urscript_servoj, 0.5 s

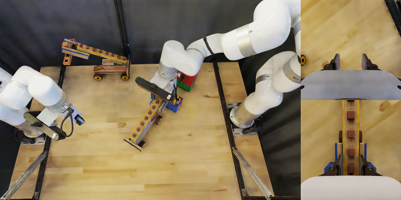R joints 162 5 -176 43 20 43 -82, 63 -110 157, -21 15 -97, 58 82 1, 31. L joints -31 -41 21 22 16 61 104, -34 269 183, 1 0 -100, 58 82 0, 48. Camera -350 -63 988, 44 0 -90, -4 -100 -2
servoj([2.8200, 0.0809, -3.0653, 0.7460, 0.3435, 0.7540, -1.4399]) # right
rq_move(166) # right
servoj([-0.5460, -0.7222, 0.3637, 0.3902, 0.2759, 1.0690, 1.8124]) # left
rq_move(118) # left

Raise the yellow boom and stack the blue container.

servoj([2.8231, 0.0853, -3.0462, 0.7753, 0.2668, 0.7918, -1.3599]) # right
rq_move(199) # right
rq_move(113) # left
